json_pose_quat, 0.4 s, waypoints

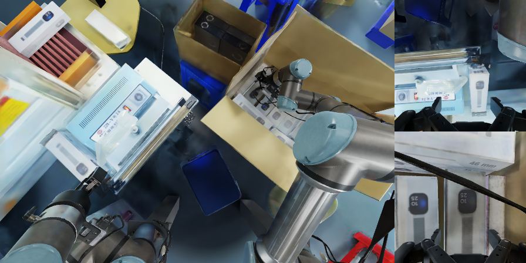R 731 -229 -187, 14 17 -97, 62 75 23, 88. L 258 392 250, 30 32 -90, -73 68 0, 88. Camera 343 73 780, 14 3 -99, 5 -100 -2
{"right": {"position": [0.731, -0.229, -0.187], "rotation": [0.038, 0.338, 0.934, 0.107], "gripper": 0.088}, "left": {"position": [0.258, 0.392, 0.250], "rotation": [0.205, -0.390, 0.893, 0.090], "gripper": 0.088}}

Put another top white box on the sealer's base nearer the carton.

{"right": {"position": [0.734, -0.227, -0.200], "rotation": [0.039, 0.337, 0.935, 0.107]}, "left": {"position": [0.258, 0.393, 0.250], "rotation": [0.205, -0.390, 0.893, 0.091]}}
